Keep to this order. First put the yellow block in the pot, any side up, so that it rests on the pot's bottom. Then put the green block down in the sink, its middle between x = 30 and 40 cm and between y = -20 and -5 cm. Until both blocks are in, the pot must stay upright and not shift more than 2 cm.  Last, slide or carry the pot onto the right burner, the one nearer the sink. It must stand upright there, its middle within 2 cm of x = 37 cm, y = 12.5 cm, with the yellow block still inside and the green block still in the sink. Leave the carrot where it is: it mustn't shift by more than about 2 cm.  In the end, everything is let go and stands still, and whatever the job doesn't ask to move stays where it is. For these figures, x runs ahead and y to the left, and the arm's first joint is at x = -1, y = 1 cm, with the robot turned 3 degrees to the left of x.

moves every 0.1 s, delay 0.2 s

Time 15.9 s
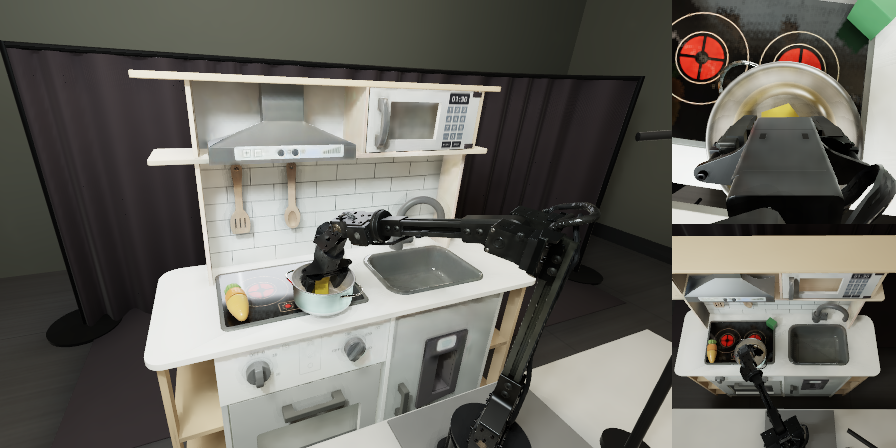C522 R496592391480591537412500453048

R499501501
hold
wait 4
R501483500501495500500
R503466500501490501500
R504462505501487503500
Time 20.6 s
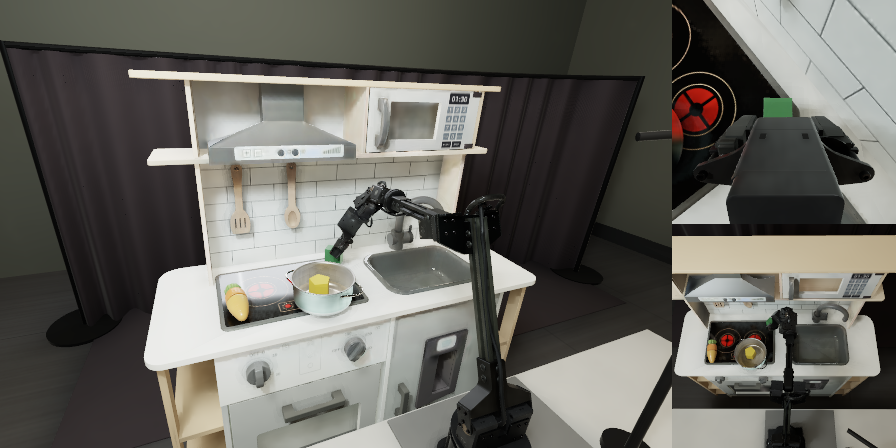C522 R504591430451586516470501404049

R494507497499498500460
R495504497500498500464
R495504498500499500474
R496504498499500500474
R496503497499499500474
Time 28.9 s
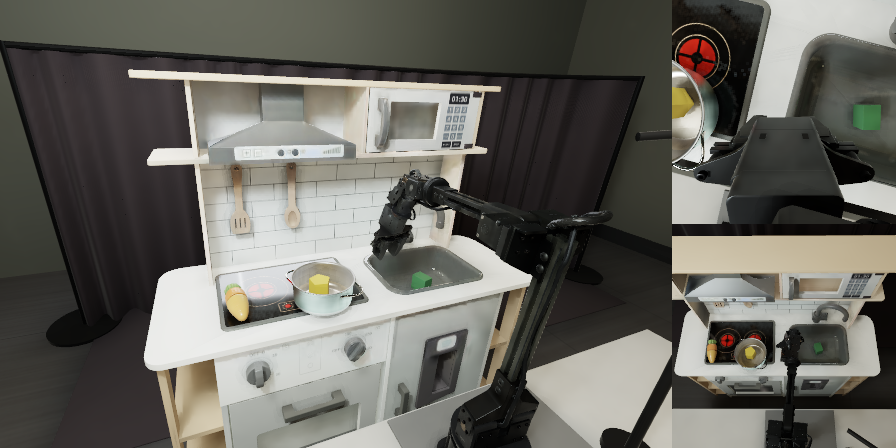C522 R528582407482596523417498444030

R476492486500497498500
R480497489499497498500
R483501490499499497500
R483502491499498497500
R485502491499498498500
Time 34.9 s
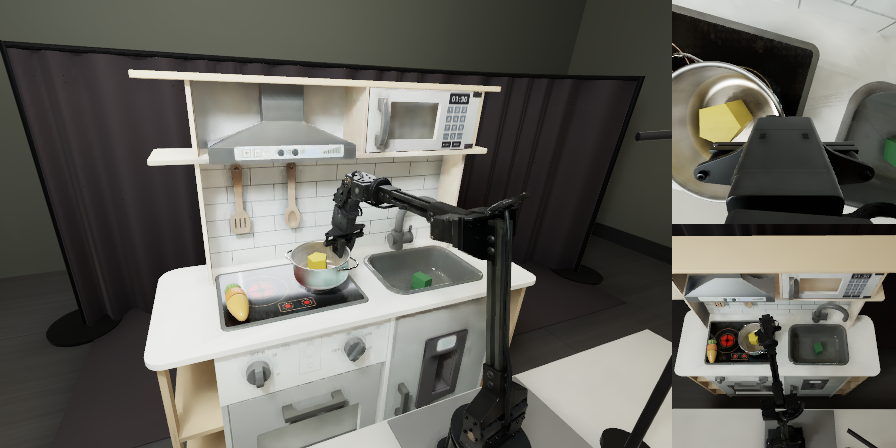C522 R506585413489598518419502442008

R499514504
R498514504
R498513503
R498510501
R499511500
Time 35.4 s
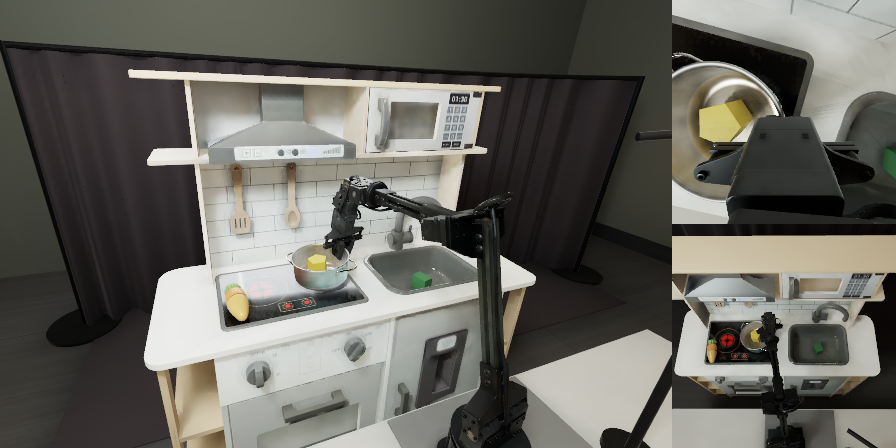C522 R506588416489598517418501442008

R500512500
R500513500
R500514500
R501511500499500499519
R501510499499500499519
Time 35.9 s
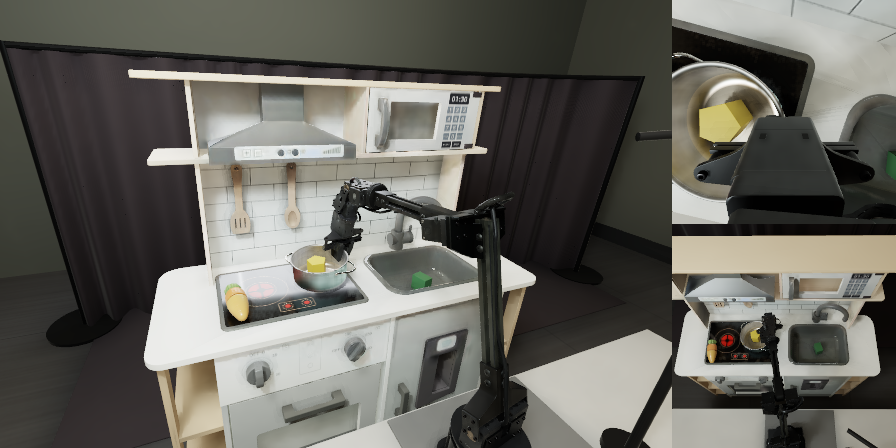C522 R505589416488597519418501442008

R500509499499500499514
R500507500
R501507499
R501507499
R500505500
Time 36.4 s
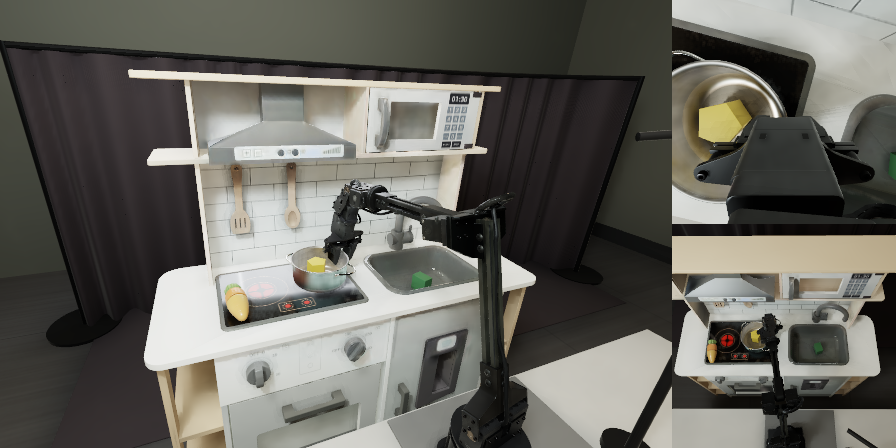C522 R506590416487597519418500442025

R499503500
R500502500
hold
hold
hold
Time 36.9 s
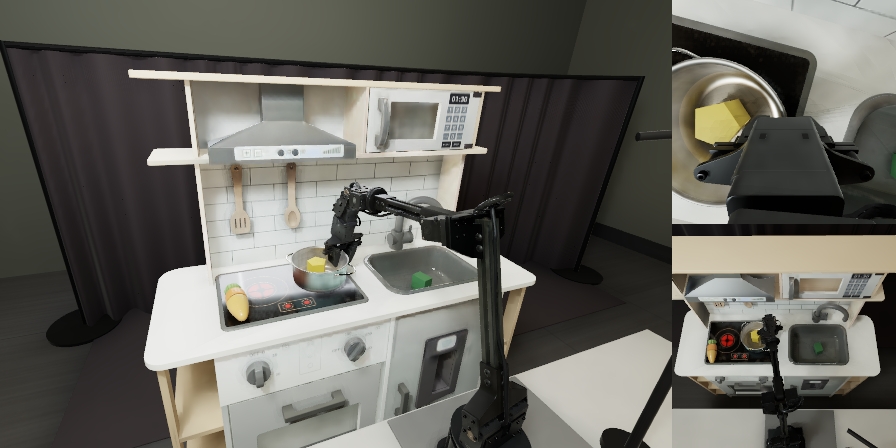C522 R506592416488598518418500442025

R501486498
R503471496
R507460489
R512459483
R512469483502500501525
R510482487502500501525
R509492489500500500514
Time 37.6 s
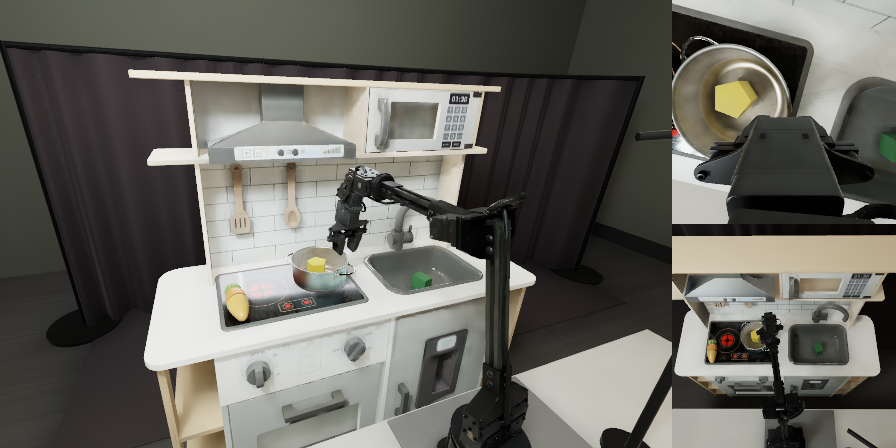C522 R508581412489598516418500442031

R508495491
R507494492
R506495493
R506495493
R506495493
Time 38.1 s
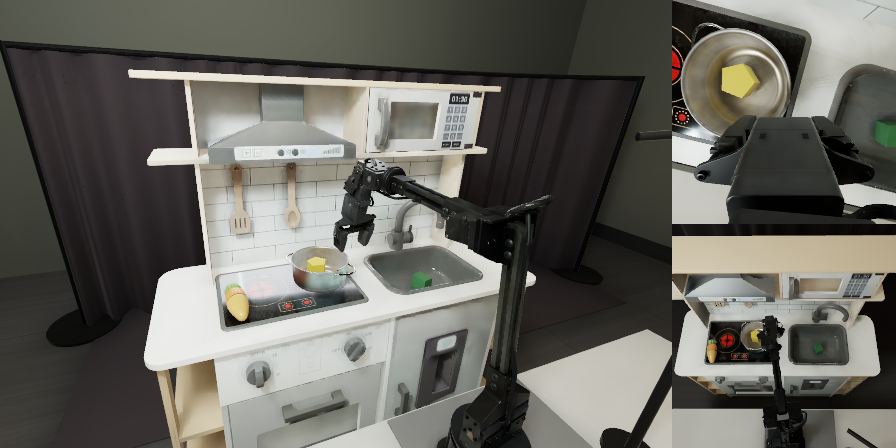C522 R511578408488598517418500442049

R506495493
R505495495
R503496497
R503498498
R502498498
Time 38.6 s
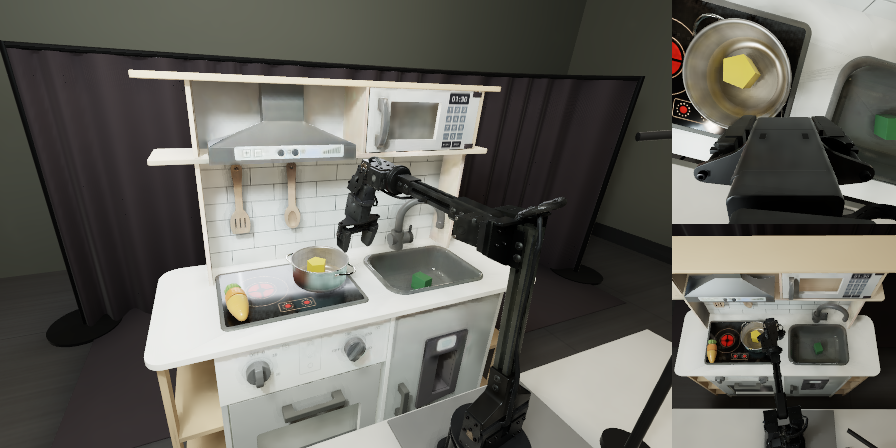C522 R512577406488598517418500442049

R503498498
R503498499
R501498499
hold
hold
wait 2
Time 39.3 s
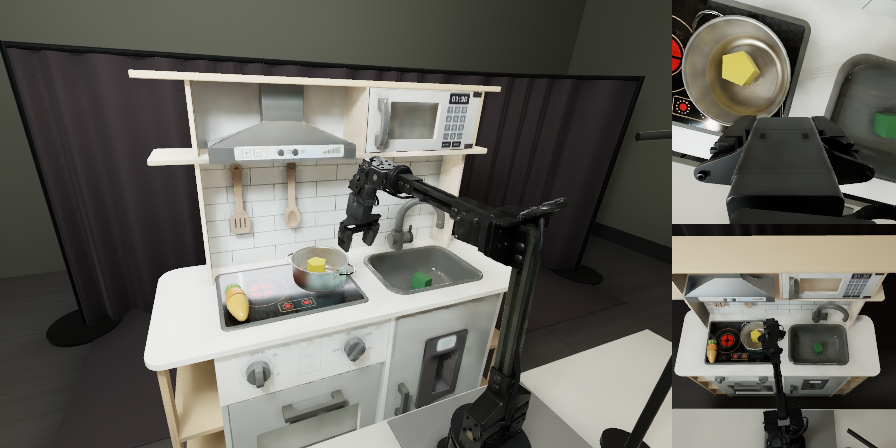C522 R513576405488598517418500442049

hold
hold
hold
hold
hold
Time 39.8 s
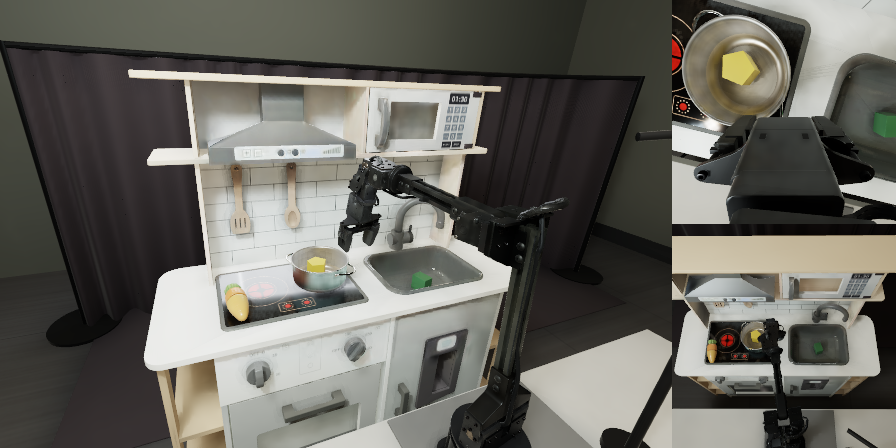C522 R513576405489598517418500442049

hold
hold
hold
hold
hold
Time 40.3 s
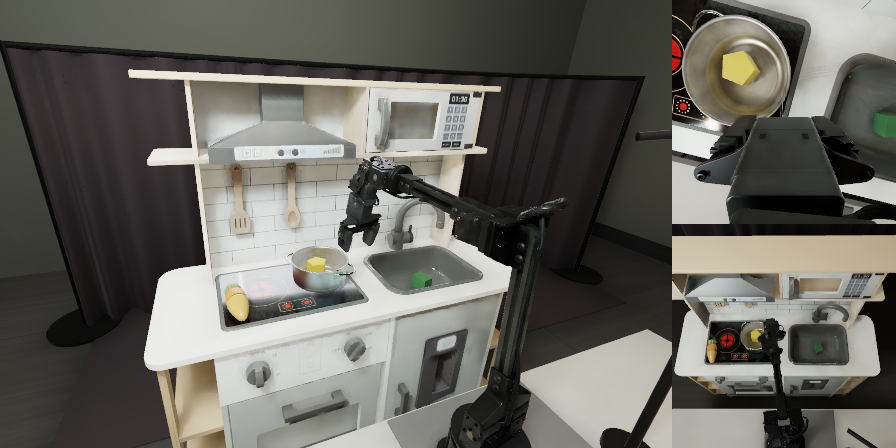C522 R513576405488598517418500442049

done
